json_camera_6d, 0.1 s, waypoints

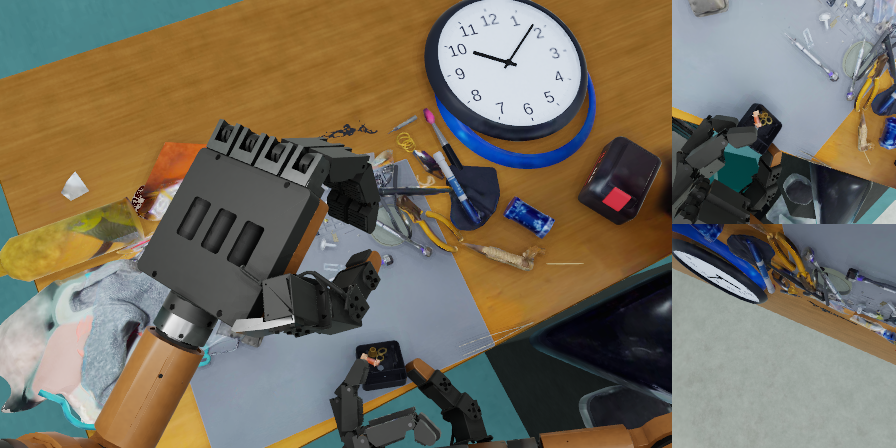R 66 181 690, -20 -82 53, 93 2 38, 49, tips -92 -72 150, -116 -136 143, -77 -139 150, -37 -91 43, -18 -109 36. L 27 9 536, 65 27 71, -8 -91 41, 33, tips -96 78 145, -91 108 145, -68 125 143, -37 90 42, -19 109 35. Camera 760, 10 -30 -95
{"right": {"position": [0.066, 0.181, 0.690], "rotation": [0.324, -0.566, -0.758, 0.926, 0.024, 0.377], "gripper": 0.049, "thumb": [-0.092, -0.072, 0.150], "index": [-0.116, -0.136, 0.143], "middle": [-0.077, -0.139, 0.150], "ring": [-0.037, -0.091, 0.043], "little": [-0.018, -0.109, 0.036]}, "left": {"position": [0.027, 0.009, 0.536], "rotation": [-0.760, 0.323, 0.564, -0.078, -0.907, 0.414], "gripper": 0.033, "thumb": [-0.096, 0.078, 0.145], "index": [-0.091, 0.108, 0.145], "middle": [-0.068, 0.125, 0.143], "ring": [-0.037, 0.090, 0.042], "little": [-0.019, 0.109, 0.035]}}

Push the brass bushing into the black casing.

{"right": {"position": [0.043, 0.159, 0.692], "rotation": [0.343, -0.637, -0.690, 0.935, 0.161, 0.316], "gripper": 0.047, "thumb": [-0.092, -0.072, 0.150], "index": [-0.116, -0.136, 0.144], "middle": [-0.076, -0.138, 0.150], "ring": [-0.038, -0.091, 0.042], "little": [-0.019, -0.109, 0.035]}, "left": {"position": [0.028, 0.009, 0.537], "rotation": [-0.760, 0.322, 0.565, -0.077, -0.907, 0.414], "gripper": 0.032, "thumb": [-0.095, 0.078, 0.145], "index": [-0.091, 0.108, 0.144], "middle": [-0.068, 0.125, 0.141], "ring": [-0.037, 0.091, 0.042], "little": [-0.019, 0.110, 0.035]}}
